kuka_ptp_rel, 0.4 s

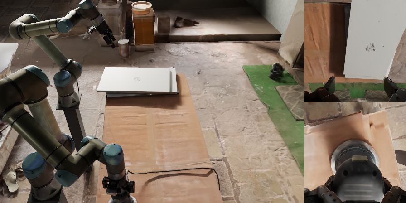R joints 52 -95 125 -121 -90 -112, 398 -487 130, 0 0 -100, -97 26 0, 81. L joints 73 -126 111 -103 -81 -14, 376 416 423, 47 2 -88, 1 100 3, 88. Camera 495 -1094 1212, 7 75 -65, 100 -9 0

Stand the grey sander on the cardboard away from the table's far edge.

R: PTP_REL {A1 -0.01, A2 -0.04, A3 0.03, A4 -0.07, A5 0.02, A6 -0.02}
R: GRIP(87.6)
